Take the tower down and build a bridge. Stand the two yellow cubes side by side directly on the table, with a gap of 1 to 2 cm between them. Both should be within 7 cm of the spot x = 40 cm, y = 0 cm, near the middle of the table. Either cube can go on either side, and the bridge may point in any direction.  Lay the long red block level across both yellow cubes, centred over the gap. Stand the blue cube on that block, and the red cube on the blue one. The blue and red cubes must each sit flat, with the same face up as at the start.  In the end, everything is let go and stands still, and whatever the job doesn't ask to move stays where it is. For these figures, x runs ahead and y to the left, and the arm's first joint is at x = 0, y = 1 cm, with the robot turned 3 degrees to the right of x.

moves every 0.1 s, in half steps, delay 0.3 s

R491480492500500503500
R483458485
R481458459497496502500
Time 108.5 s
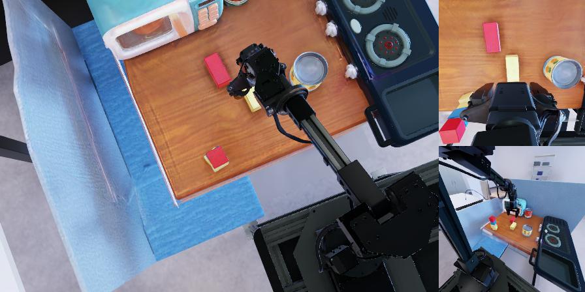C583 R513710302503600506409505460052

R473464438495492504500
R477476447496492501500
R476482445496492501500
R473486438496494501500
R471486439496492501500
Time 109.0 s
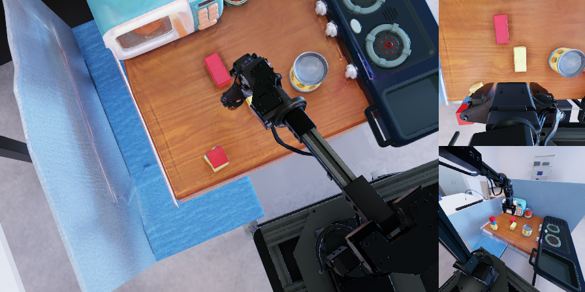C583 R510703294502600503409503459052

R467490440498490504500
R464496437498492504500
R466498443499492506500
R472502451498490504500
R478506461500492503500
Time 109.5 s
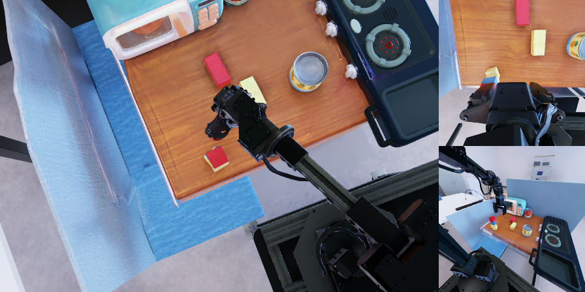C583 R503702280502600501410502457052

R480504467500494503500
R485502477
R489506489
R492510493
R494510495498498501500
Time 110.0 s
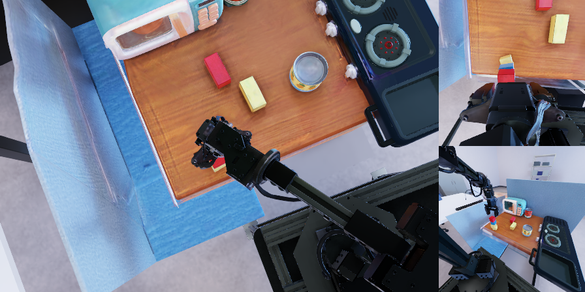C583 R499705271502600499412502453052

R495512494
R496502501
R498494507501496502500
R498494507
R498498504
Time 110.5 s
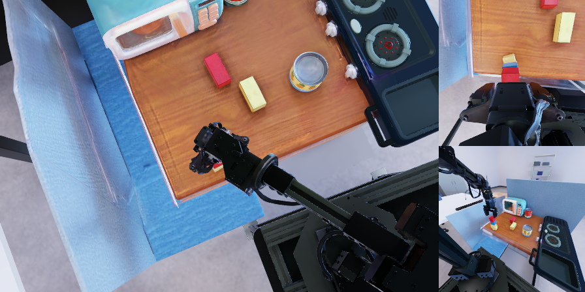C583 R499706270501600499412501453052

R498498504
R498498504
R498498504
hold
hold
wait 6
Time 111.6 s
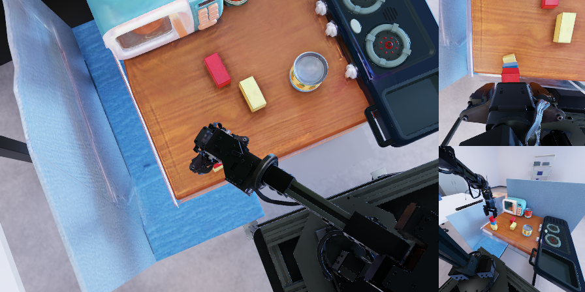C583 R498706270501600500412501452052

hold
R500516503502498499500
R501536504503494498500
R501544504
R504544499
R504530499499500498489
R503520500500500500489
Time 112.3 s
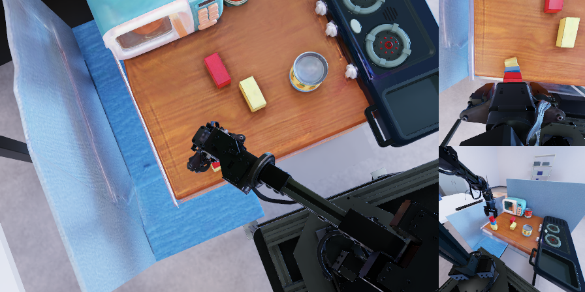C583 R497710271500600500413500450052

R503510500500500500470
R503504500502500499475
R503504500502500499486
R502504499500500500489
R503504500499500498489
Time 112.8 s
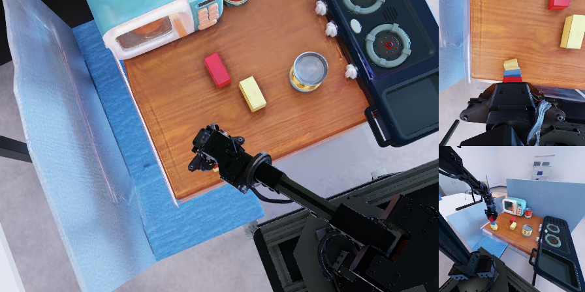C583 R497714271500600500413500450029

R503504500500500500489
R502478503
R500454507501502502490
R519458511500504500490
R536470518498506501490
R553490533498506501490
R560502545502506503490
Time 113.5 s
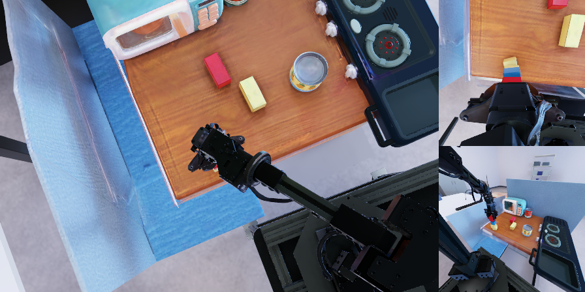C583 R498710271501600500414501449029

R562508545502510503490
R553524540502510503490
R550540535500508503490
R550552529497508500490
R534536522499508498490
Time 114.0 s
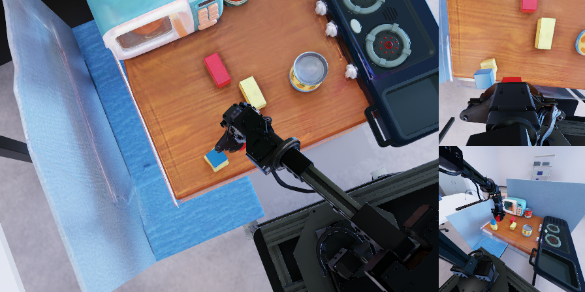C583 R510711280501600500413501451029

R525544513499506498490
R520552513
R524556509496506498490
R520546507496506498490
R514526505
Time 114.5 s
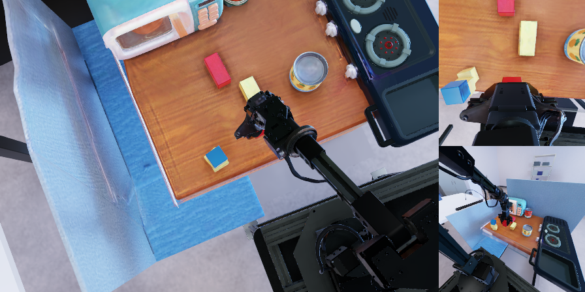C583 R517721286500600501412500453029

R508522501
R506522501
R506526498
R506522498
R506520501
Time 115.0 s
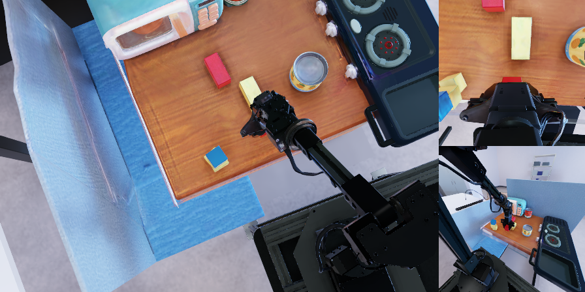C583 R519728287500600500411500454028

R507518500
R506516498
R503506500502502499490
R501498504
R500496503
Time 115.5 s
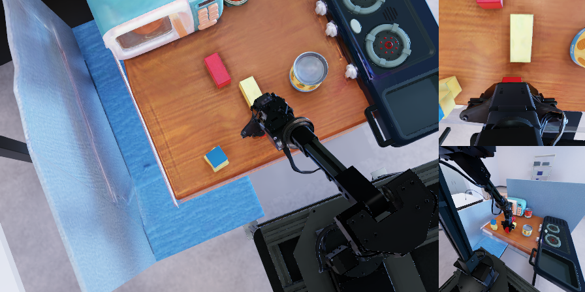C583 R519732287501600499411500454028

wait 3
R505512496500504500490
R506524495498506501490
R505524496
R506520498
R503510500500504500514
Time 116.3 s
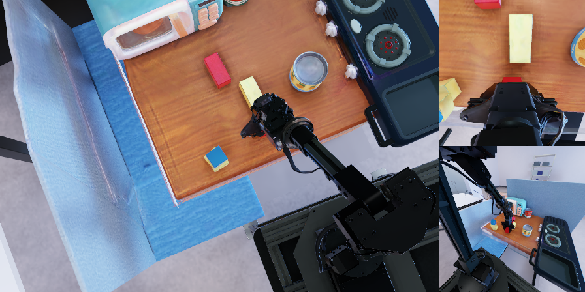C583 R519734287500600500411500455029

R504506499500504500512
R503504500500502500509
R503502500
R503502500
hold
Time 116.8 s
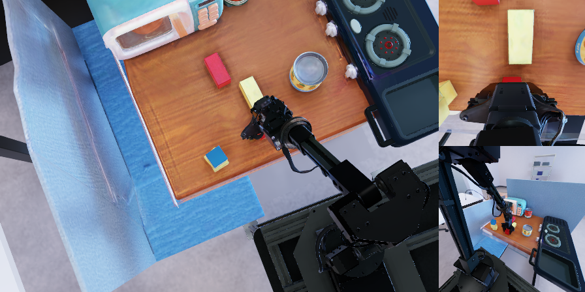C583 R520736287501600499410500456039

R502472506
R499444511503502500500
R491416504506492501511
R483398501507482502511
R467400480504482502507
R448404469505484504500
R438432459504486502500
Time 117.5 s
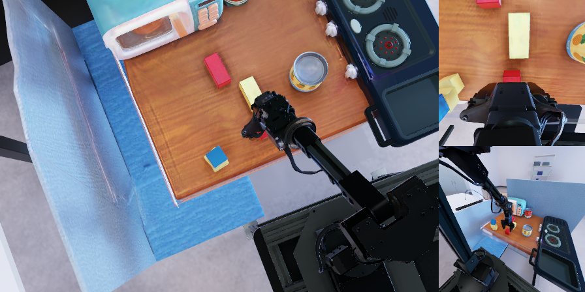C583 R520724286501600498411500455049

R437458457504486502500
R442472457503484500500
R448490462503486500500
R453504468502488499500
R461510475500490500500
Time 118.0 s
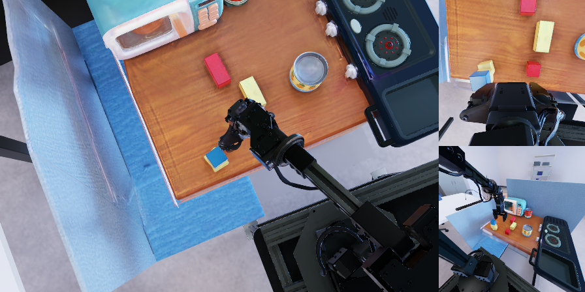C583 R507710278500600499416500446050

R469512479500492500500
R479508486
R488512491502496499500
R495516494
R497518492499496498500
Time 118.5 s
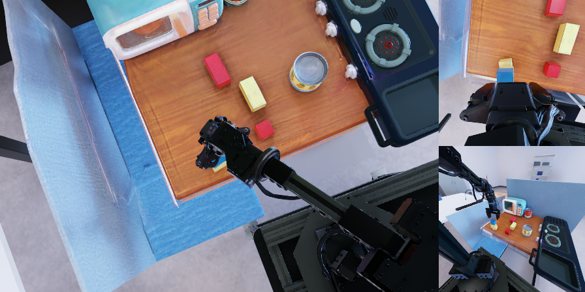C583 R499711272501600499419500441050

R497516492
R501520492
R500514493
R498502497
R494496499
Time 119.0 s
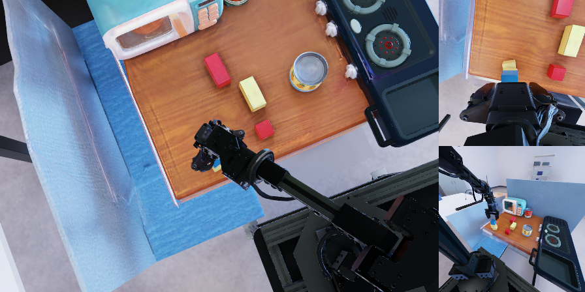C583 R498713272500600500420500441050

R494496499
hold
hold
R499502496
hold
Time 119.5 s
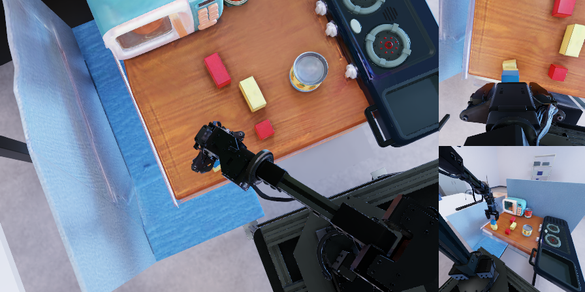C583 R498713272500600500420500440050

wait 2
R498520491498496501500
R497536487496492501500
R497542490496494501500
R502544493
R500530497500498500491
R500520497500498500491
R500510497500498500470
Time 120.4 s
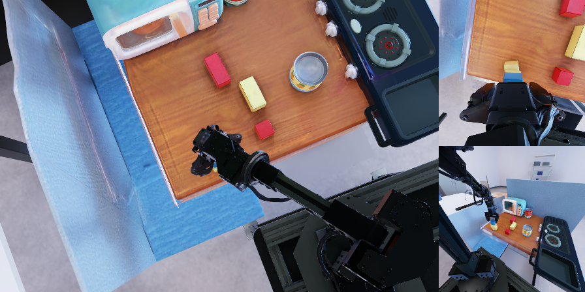C583 R497719271501600499422500438050

R500506497500500500474
R500502500501500502486
R502504499500498500489
R499502498501498502489
R500502500500500500489
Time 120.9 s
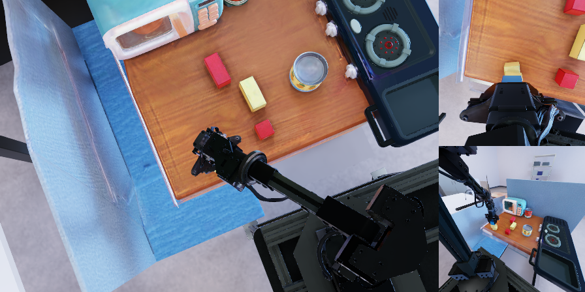C583 R497722271501600499422500438029

R498480504501500502490
R495456506501500504490
R501462517500502503490
R502474532502504503490
R506496551501508502490
R509508571501510502490
R509512571500510500490
R511536560500510500490
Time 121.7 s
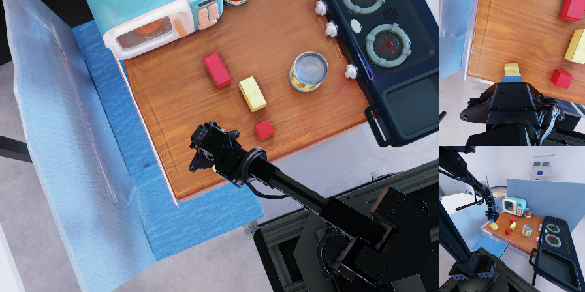C583 R496716274500600500422500437029

R508550550501510502490
R507552542498508501490
R506536531498506501490
R506532518500506500490
R507530510500506500490
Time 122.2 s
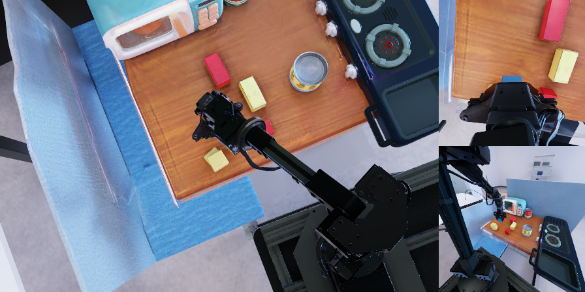C583 R498725287501600499419500441029

R509528506500506500490
R508522504500506500490
R508520504500506500490
R510520503499506498490
R511518504499506498490
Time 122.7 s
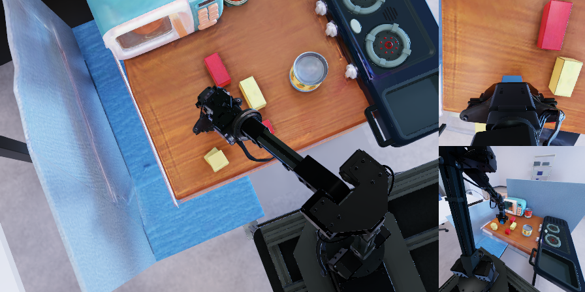C583 R497730289500600500418500442029

R505506506501502502490
R502496509503500500490
R500496507
R502498506
R504498505
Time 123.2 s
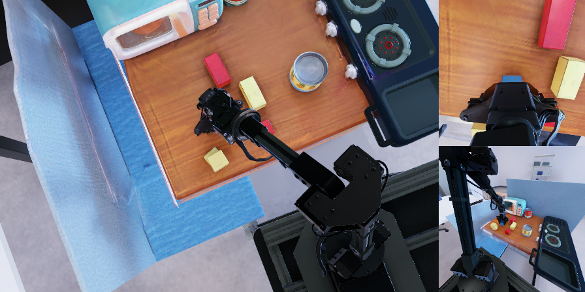C583 R498733289501600499418500443029

R504500502
R502500503
R502498503
R504498505
R502498503
R504500502
R504500502
R504498505
R504498505
R504500502
R502500503
R502498503
R504498502
R504498505
R504500505
R504500502
R502500503
R504500505
R504500502
R502498503
R504498505
R502500503
R510514503502498499490
R520528503500496497490
R515528503
R514522505
R508512507503502500514
R508506504503500500512
R508504504502500499509
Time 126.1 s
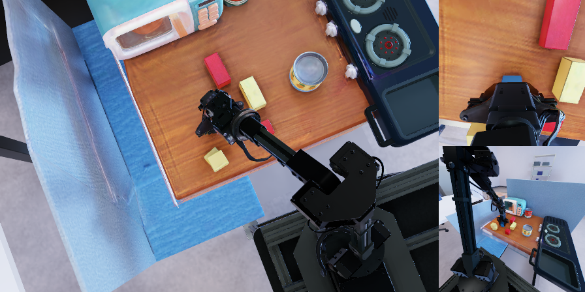C583 R498736289501600499418500443029

R508502504
R506502505
R506502505
R503472508501502502500
R498442514502502503500
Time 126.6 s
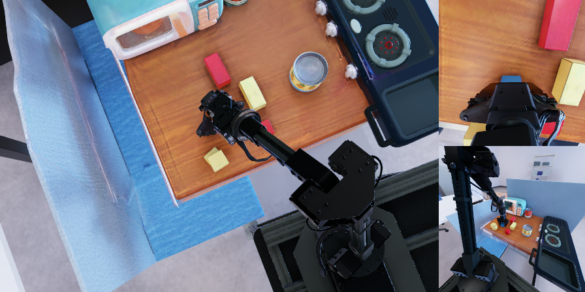C583 R499737289501600500418501442040

R496416498502504503511
R489400483506504505511
R496424455504502502507
R498450438
R503468435500498500500
R504482456
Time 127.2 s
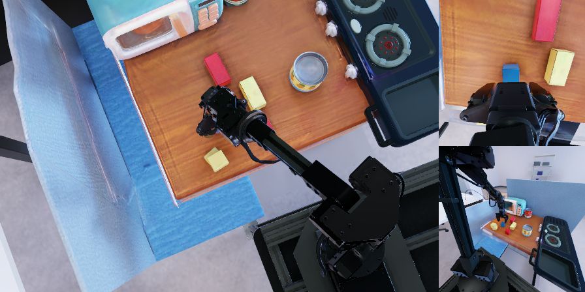C583 R498722286500600500416500445050

R499492466
R498502464
R496504462501498502500
R498502471
R498506484
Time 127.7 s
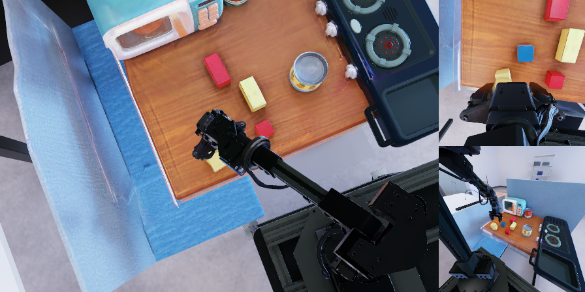C583 R498719275502600498416501445050

R498510491
R502512493
R501512494
R500508497
R498500501
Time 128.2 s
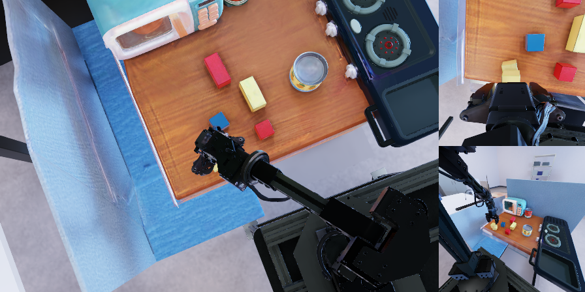C583 R498721270501600499417500445050

R498492504
R498492504
hold
R500498503
R500498503
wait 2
R500516497498500501500
R501534494497498502500
R502544496
R505544496
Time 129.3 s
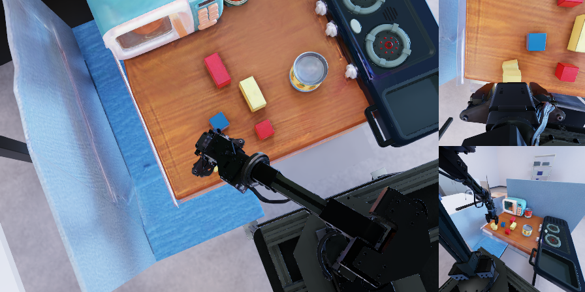C583 R498721270501600499417500445050

R503530498499500498490
R504520499499500498491
R504512499498500501470
R504508499498500501475
R503506498499500498486
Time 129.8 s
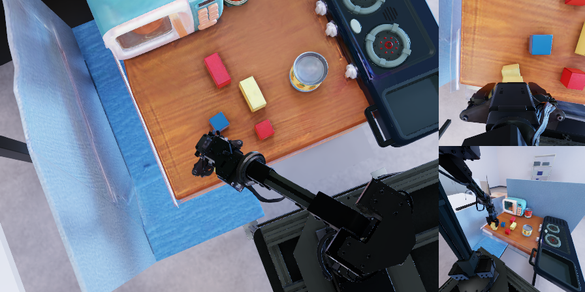C583 R498728270500600500417500444042

R503506498499502498488
R504506499500502500488
R504506499499500498488
R501476504498502501490
R497446510500504503490
R510434533501508502490
R514430557504510505490
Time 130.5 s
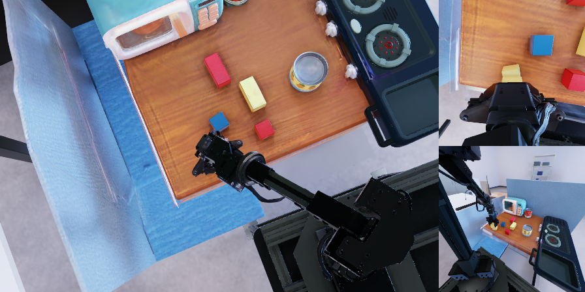C583 R498728270501600499418500443030

R526452571500512503490
R531472577498512501490
R531482570497512500490
R530488568500514500490
R532498571497514500490
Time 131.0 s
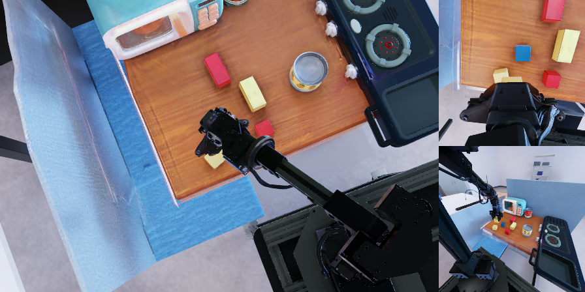C583 R501715281500600500416500446030

R534500570497512500490
R535502572497512500490
R534504570497512500490
R534506570497512500490
R534506570497512500490
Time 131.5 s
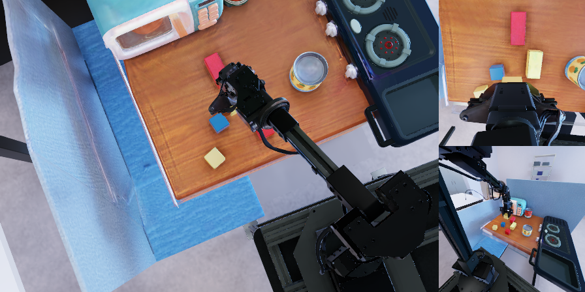C583 R506712298500600501412500452030

R536508570497510500490
R529506558496510501490
R525524546497510500490
R520540543501508502490
R516560528498510501490
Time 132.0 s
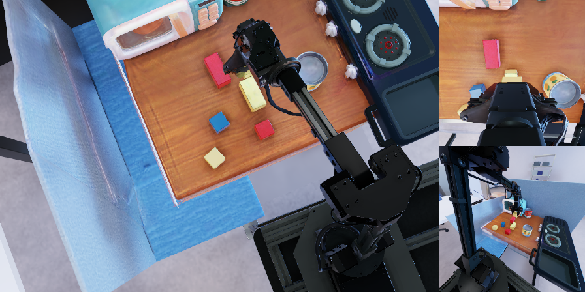C583 R512712314500600501409500458030

R517566515497512500490
R515564506494512499490
R512554503494510499490
R511534501497506500490
R508528501498506501490
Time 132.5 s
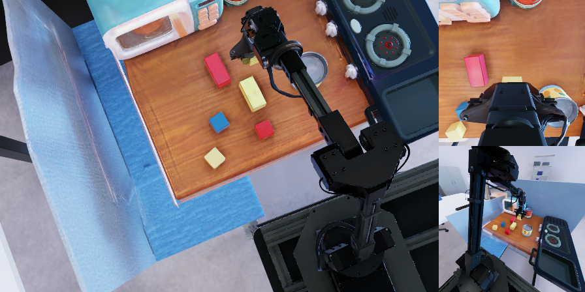C583 R514723320500600501407500463030

R507526502498506501490
R508528501498506501490
R508528501498506501490
R508524501498506501490
R508522501498506501490
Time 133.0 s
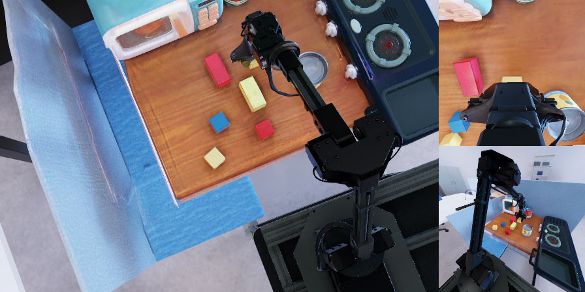C583 R515730320501600500407500464030

R504510502500504500490
R504500505502500499490
R502498503
hold
hold
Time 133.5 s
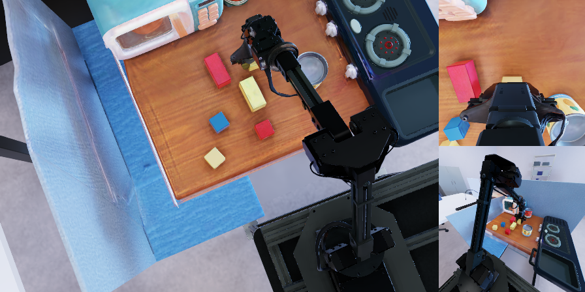C583 R515732320500600500406500466030

R504502502
R504502502
R504502499
R503502500
R503502500
hold
R504502499
R504502499
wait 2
R510512503500498500490
R518524507500496497490
R518528504
R513528497
R509516498498500497514
R504506499499500498511
R506506501499500498508
